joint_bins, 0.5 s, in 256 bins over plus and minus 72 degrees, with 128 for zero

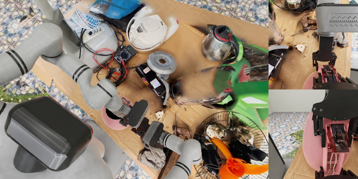R joints 11 111 -86 -55 -107 -86 62, 215 -120 50, -5 77 -64, 100 7 0, 44. L joints -78 -112 141 87 116 71 -191, 213 -97 143, 2 -26 -96, -100 -7 0, 44. Camera 158 -155 960, 20 14 -97, 57 -83 0

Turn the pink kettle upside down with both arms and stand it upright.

126 127 128 119 128 125 134 0 126 131 125 131 125 131 127 0
